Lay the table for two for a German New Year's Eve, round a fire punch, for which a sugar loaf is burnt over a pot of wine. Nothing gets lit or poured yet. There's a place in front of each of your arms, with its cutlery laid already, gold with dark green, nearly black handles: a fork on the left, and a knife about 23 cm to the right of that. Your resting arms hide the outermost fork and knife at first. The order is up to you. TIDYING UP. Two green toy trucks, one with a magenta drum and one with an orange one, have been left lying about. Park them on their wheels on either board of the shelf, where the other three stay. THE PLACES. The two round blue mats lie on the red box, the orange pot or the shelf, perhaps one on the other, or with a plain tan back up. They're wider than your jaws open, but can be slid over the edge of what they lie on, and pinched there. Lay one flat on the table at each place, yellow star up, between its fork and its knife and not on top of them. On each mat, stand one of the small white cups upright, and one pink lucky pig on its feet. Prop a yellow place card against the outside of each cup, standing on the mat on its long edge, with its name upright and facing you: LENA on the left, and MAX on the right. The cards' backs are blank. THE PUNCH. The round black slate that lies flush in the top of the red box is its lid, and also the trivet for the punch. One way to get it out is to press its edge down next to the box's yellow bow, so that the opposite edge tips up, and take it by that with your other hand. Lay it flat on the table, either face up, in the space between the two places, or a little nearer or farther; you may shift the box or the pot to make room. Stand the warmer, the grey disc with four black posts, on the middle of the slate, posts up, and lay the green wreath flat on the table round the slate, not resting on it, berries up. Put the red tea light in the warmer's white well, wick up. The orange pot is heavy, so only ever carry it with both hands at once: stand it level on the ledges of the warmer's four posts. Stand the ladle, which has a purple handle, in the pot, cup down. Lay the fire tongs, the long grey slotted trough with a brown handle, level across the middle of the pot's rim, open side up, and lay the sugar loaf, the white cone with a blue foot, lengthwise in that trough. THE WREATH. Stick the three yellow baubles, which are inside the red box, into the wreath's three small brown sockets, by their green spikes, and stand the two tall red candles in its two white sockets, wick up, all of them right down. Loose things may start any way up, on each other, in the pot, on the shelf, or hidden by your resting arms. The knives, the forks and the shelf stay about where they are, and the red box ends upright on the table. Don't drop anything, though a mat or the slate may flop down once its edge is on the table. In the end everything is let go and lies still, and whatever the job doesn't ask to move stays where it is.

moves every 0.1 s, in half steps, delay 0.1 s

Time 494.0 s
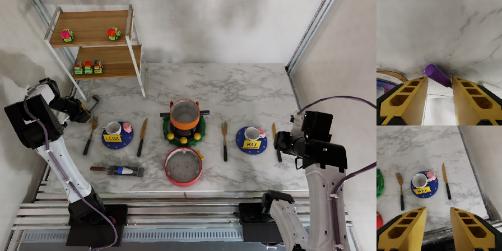C560 R585668330512583554597500477037 L384715386535590525440501580037

L498494499
L498494499
L498494499
L498494499
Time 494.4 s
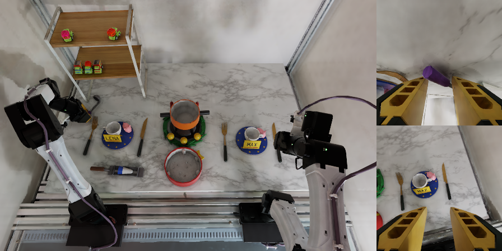C560 R585668330512583554597500477037 L384715386535590525440501580037

L498496499
L498494499
L498494499
L500494500
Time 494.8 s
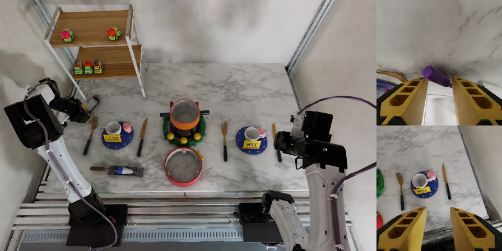C560 R585668330512583554597500477037 L384715386535590525441501581037

L500494500
L500494500
L500494500
L500496500
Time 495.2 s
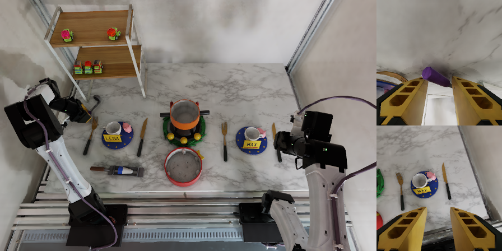C560 R585668330512583554597500477037 L384715386535590525441500581037

L500496500
L500496500
L501496498
L495464495500502500500
L492434491
L488426490
L485424494
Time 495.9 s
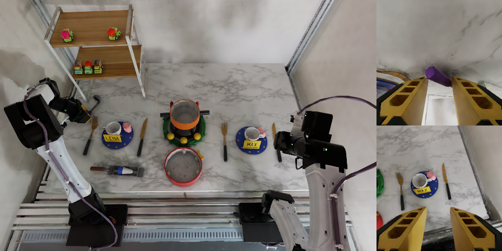C560 R585668330512583554597500477037 L384714385535591523442501581037

L484438498
L489456495
L492468498
L494470500
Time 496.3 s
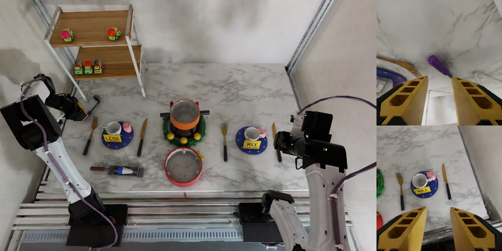C560 R585668330512583554597500477037 L382709384534591523442501581037

L493470502
L493470504
L493472504
L497478503
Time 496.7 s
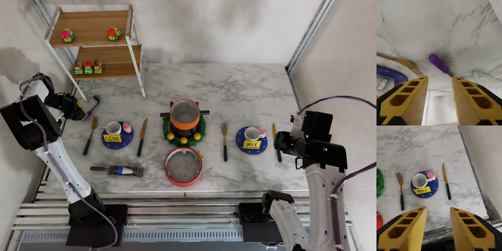C560 R585668330512583554597500477037 L382707384534591524442501581037

L502486501
L504494501
hold
hold
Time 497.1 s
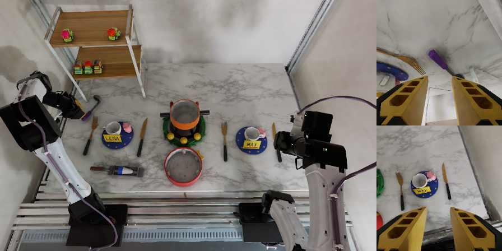C560 R585668330512583554597500477037 L381705384534591524442500581037

hold
hold
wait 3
L499474502503502503500
L499446502507504506500
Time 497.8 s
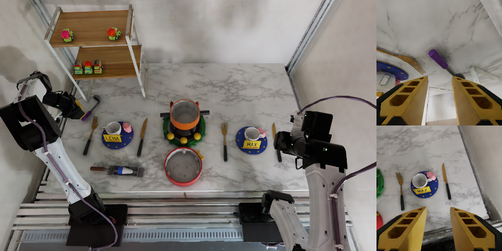C560 R585668330512583554597500477037 L382705384534591524442500581037

L498440499511514513500
L495444496510522522500
L503472497510526522500
L511498499507526521500
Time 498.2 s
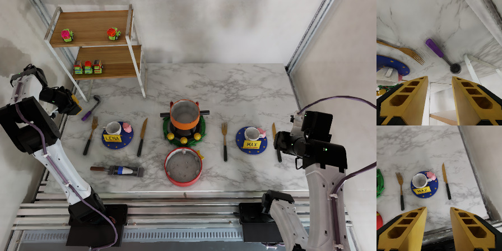C560 R585668330512583554597500477037 L381696385531590529447492584037

L509516496503524518500
L507528496503522518500
L501528498505520518500
L493524502509518521500
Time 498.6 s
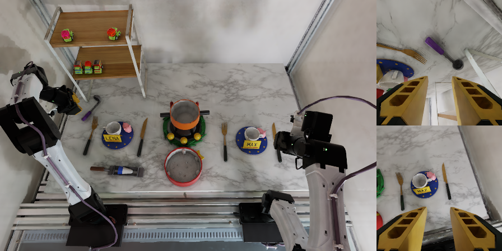C560 R585668330512583554597500477037 L382696384530591528457487589037

L490514506510518522500
L490512507512520522500
L490510507512520522500
L490514506512518522500
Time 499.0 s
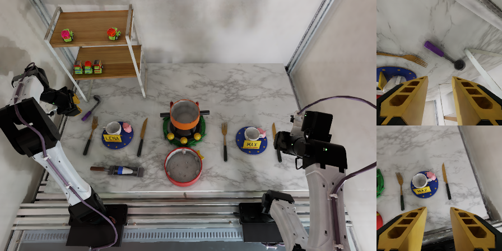C560 R585668330512583554597500477037 L382696383527591530464481591037

L490514506510518522500
L492514506510518524500
L491512510512520524500
L493514509512520524500
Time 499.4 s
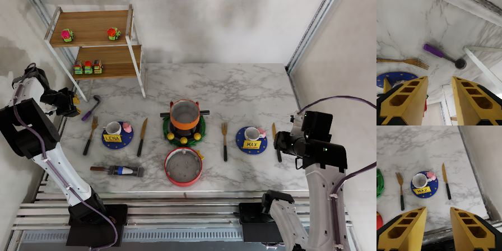C560 R585668330512583554597500477037 L381696383525592532473475593037

L493512509514520525500
L493512510514522525500
L493510510515524527500
L492510514517526530500
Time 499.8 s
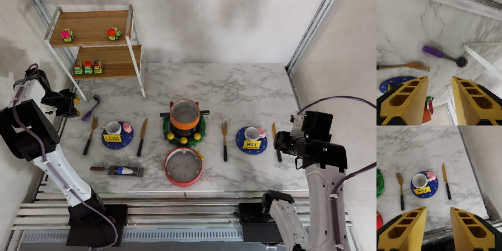C560 R585668330512583554597500477037 L381696382522591534483469594037

L492510512518528532500
L492510514520532533500
L492508514523534536500
L489508516524536538500
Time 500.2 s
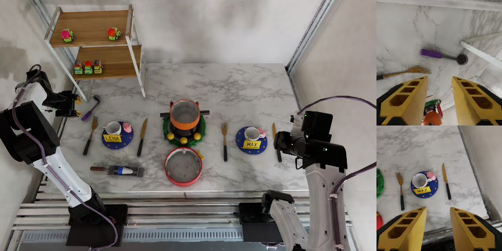C560 R585668330512583554597500477037 L382697382518590539501460592037

L491506516526538539500
L488504520526538541500
L490502522528538541500
L488502521528538541500
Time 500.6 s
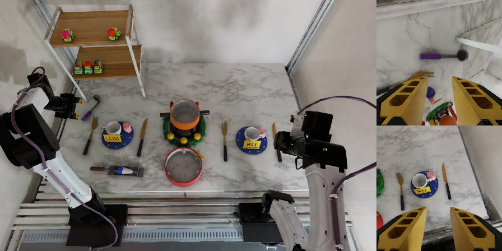C560 R585668330512583554597500477037 L382697381515589544520454587037

L490502522528540541500
L490500522530540542500
L490498522531544544500
L490496522533546545500
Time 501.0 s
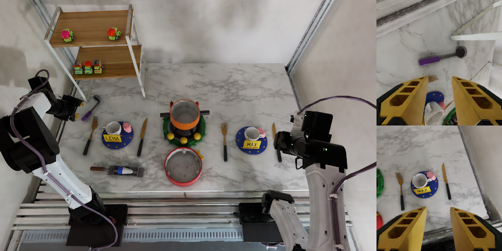C560 R585668330512583554597500477037 L382697381511586550542450576037

L489492524540552549500
L493490525543558552500
L495486526551572560500
L490482526557582568500
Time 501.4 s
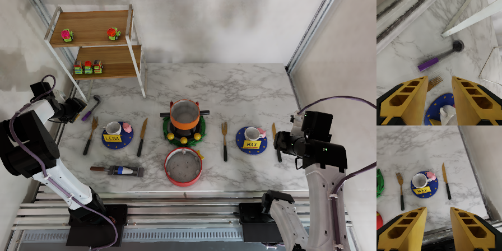C560 R585668330512583554597500477037 L383698381511581558568452555037

L490480522564590574500
L494478521567596577500
L498478520567596577500
L501476519567596577500
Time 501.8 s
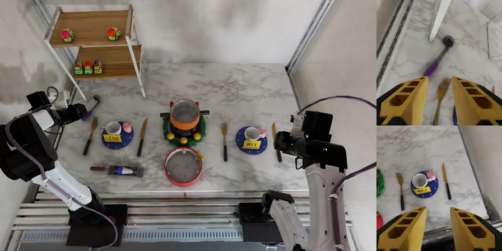C560 R585668330512583554597500477037 L382698381517569570594466511037

L503490518559586569500
L505510512551574560500
L506540508534552541500
L504560507522534525500
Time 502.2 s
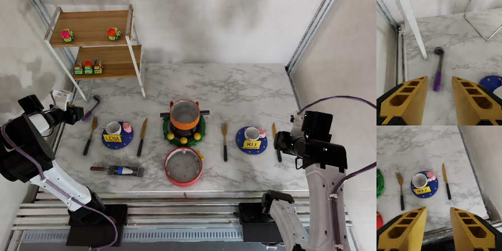C560 R585668330512583554597500477037 L381693383527556578595498468037

L503554505513518514500
L501540502509510507500
L502530501507506504500
L501528502506504502500
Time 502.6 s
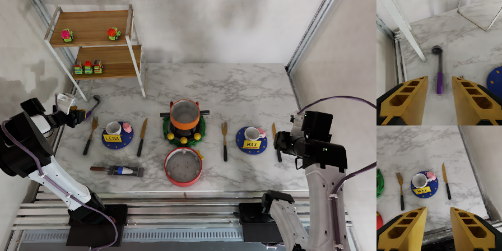C560 R585668330512583554597500477037 L382697384531555578591507459037

L500530500
L500530500
L501528498
L499514502
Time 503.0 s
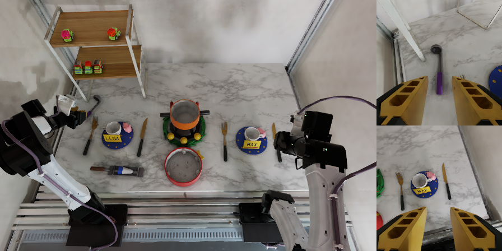C560 R585668330512583554597500477037 L382699384532554578591508458037

L499502504
L498494506
hold
hold
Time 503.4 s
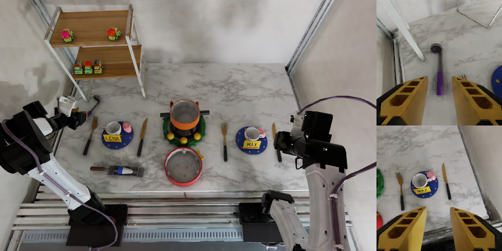C560 R585668330512583554597500477037 L382700384531553579590509458037

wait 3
L498518499
L495534503500502500500
L495546503
L493548502
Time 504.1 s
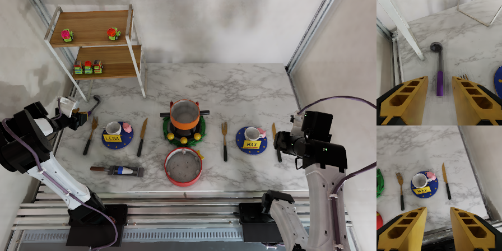C560 R585668330512583554597500477037 L382703384532553579590508458037

L493536502
L491530504
L493526504
L493524502
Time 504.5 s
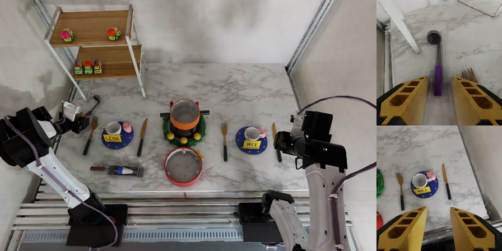C560 R585668330512583554597500477037 L382711384533553578590508457037

L495514503
L495504503
L495498503
L496498501
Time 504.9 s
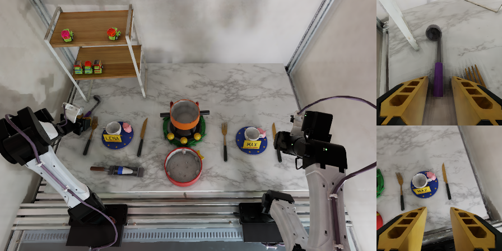C560 R585668330512583554597500477037 L381713384532553578590508457037

hold
hold
hold
hold
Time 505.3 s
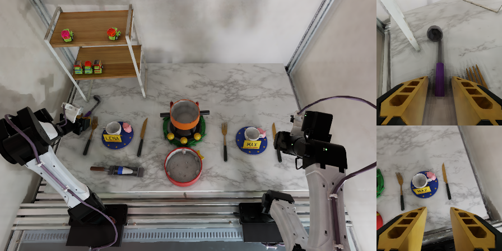C560 R585668330512583554597500477037 L381713384532552579590509457037

hold
L500502500499500498494
L500502500499500498494
L500502500498500499488
L500500500498500499488
L499498502498500499488
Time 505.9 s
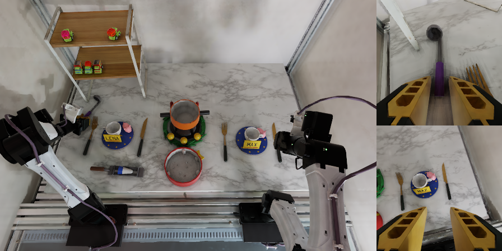C560 R585668330512583554597500477037 L381713384532552579590509457022

L500498500498500499488
L500498500498500499490
L499498502498500499492
L499498502498500499495
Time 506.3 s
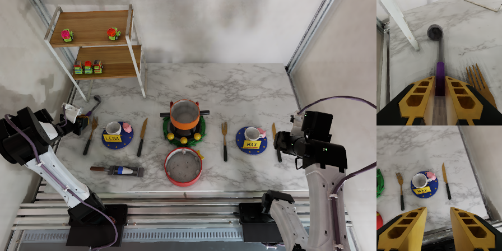C560 R585668330512583554597500477037 L381713384532553579590509457013

L498498501498500499495
L500498500498500499504
hold
L501476498
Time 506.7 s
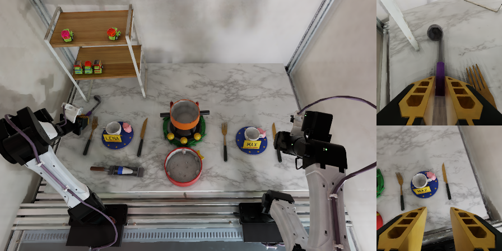C560 R585668330512583554597500477037 L381713384533553578590508457013

L503454497
L501452498
L497452503
L493460509507498506500
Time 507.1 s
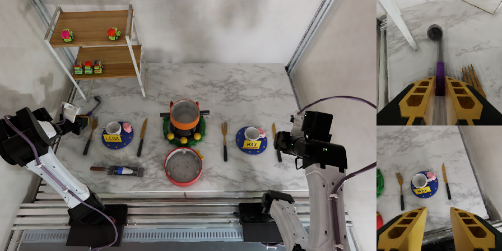C560 R585668330512583554597500477037 L382712383534554577590505456013

L491464510509498507500
L491464510509498507500
L491464510509498507500
L491464510509498507500
L491464510509498507500
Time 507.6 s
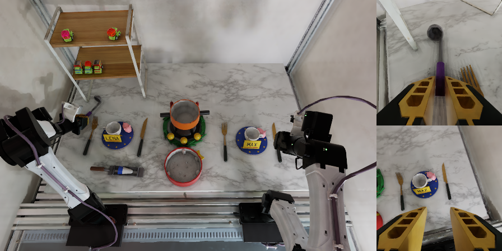C560 R585668330512583554597500477037 L382711383534555576590504456013

L491466508509498507500
L494476507507500506500
L496490505
hold
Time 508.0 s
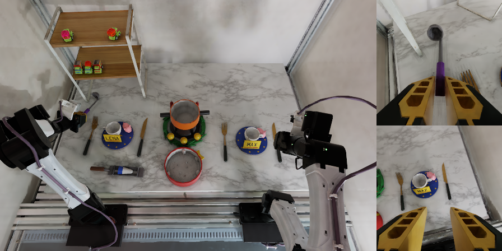C560 R585668330512583554597500477037 L381707384533553578590508457013

hold
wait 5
L504492495
L510482486499502504500
L515478483498504506500
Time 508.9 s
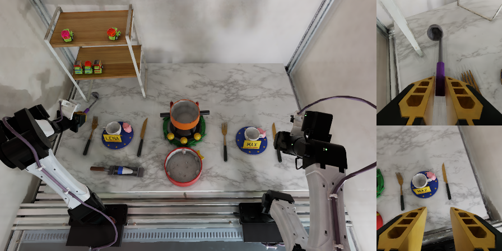C560 R585668330512583554597500477037 L381706384532553578590509457013

L521476479496506505500
L532490474491508504500
L542506468485510502500
L549506460482510503500
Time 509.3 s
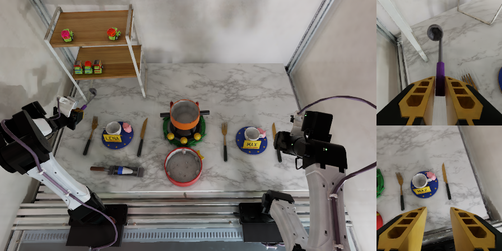C560 R585668330512583554597500477037 L380700384530552580589515456013

L559500452482514505500
L576474436480522511500
L590454426478528519500
L614434414475536528500
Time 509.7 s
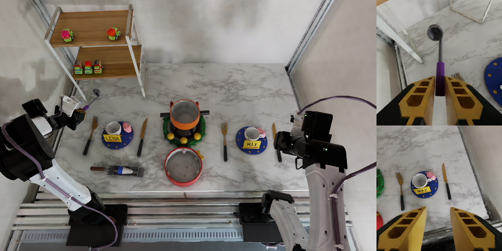C560 R585668330512583554597500477037 L387692380531557576583522449013

L629430404472542534500
L639434400469546537500
L636438403467548543500
L632436417469552549500
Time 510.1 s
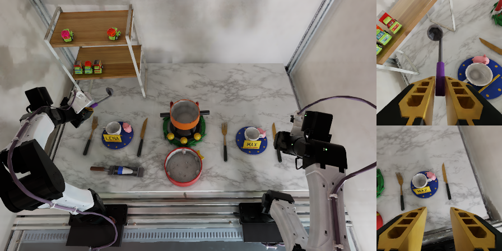C560 R585668330512583554597500477037 L408674371533567566563536432013

L632434423472554554500
L632440431472558561500
L628448437475560566500
L628458451480564571500
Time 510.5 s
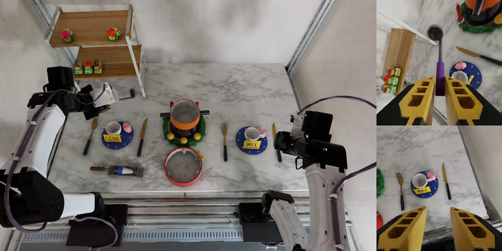C560 R585668330512583554597500477038 L430659367533576556530548417013

L624472467481564576500
L620496488481566582500
L613510503486566585500
L598520513491564583500
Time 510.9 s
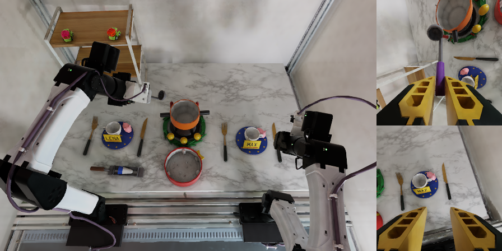C560 R585668330512583554597500477038 L458647366527584547481552417013

L588522521494562579500
L570536526496554572500
L560548532497548563500
L529574516492534552500
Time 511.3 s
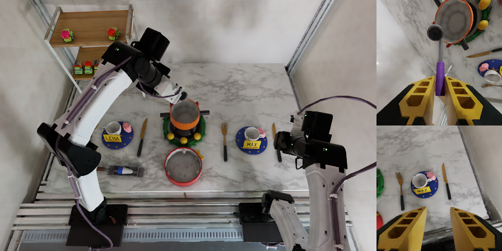C560 R585668330512583554597500477038 L481645374516588545439545435013

L510590509488522542500
L491600495484512533500
L489608495484506527500
L493612496485504523500
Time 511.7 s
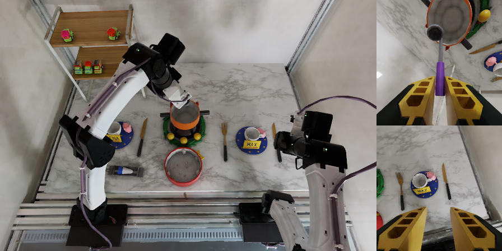C560 R585668330512583554597500477038 L483654375509591541429535439013

L496598499489504518500
L496578501494504515500
L494568500494502513500
L488560497495502511500
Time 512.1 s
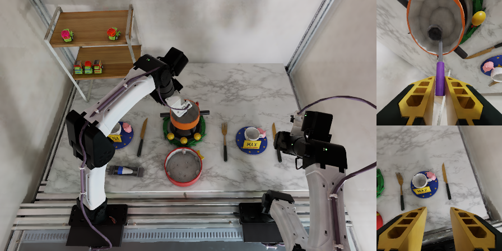C560 R585668330512583554597500477038 L483667375504593536427528438013

L483556493495502511500
L483542493497502512500
L486522492497502510500
L487508494500502508500
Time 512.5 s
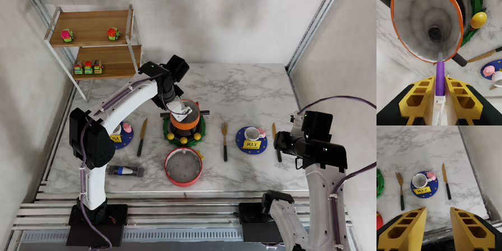C560 R585668330512583554597500477038 L483673375503594534426525437013

L486508492500502508500
L484508489497502510500
L483510487497502510500
L485506487497502510500
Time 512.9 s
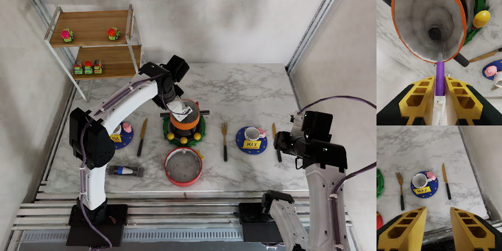C560 R585668330512583554597500477038 L483674376503593535426526438013

L487504488496500507500
L491498493
L493498494
L495498495
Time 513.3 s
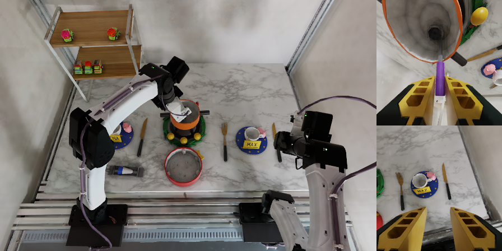C560 R585668330512583554597500477038 L482675375501594535425524438013

L497498495
L497498495
L499496498
hold
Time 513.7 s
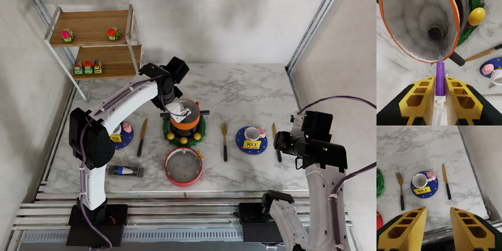C560 R585668330512583554597500477038 L481675375500594534425523438013

hold
hold
L502496501
L504496501
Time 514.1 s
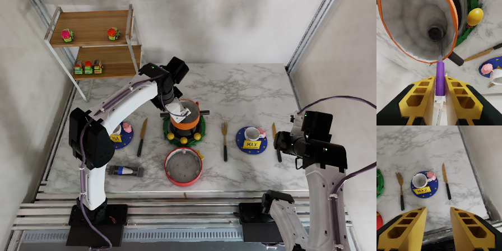C560 R585668330512583554597500477038 L481675374499594534425522438013

L503496503
L503498503
hold
hold
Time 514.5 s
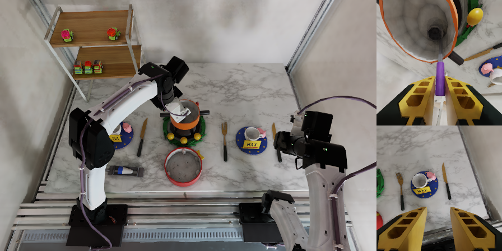C560 R585668330512583554597500477038 L481674374499594534425522438013

hold
L502502501500500500531
L500502500500500500531
L502478484500500500519
L507452469498500499500
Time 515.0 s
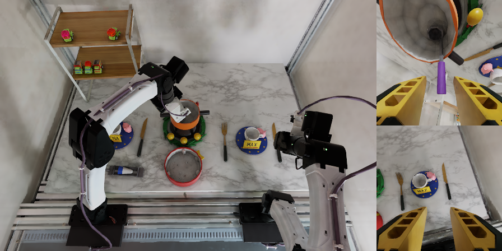C560 R585668330512583554597500477038 L481674374499594534425522438043

L497434460498496499500
L487428451498494499500
L469460449494490500500
L457492454491486504500
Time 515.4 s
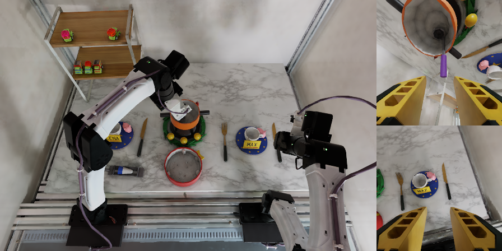C560 R585668330512583554597500477038 L481662370502593536426526438043

L451522459488484505500
L447546460484482506500
L439558460484480506500
L434556462487476502500
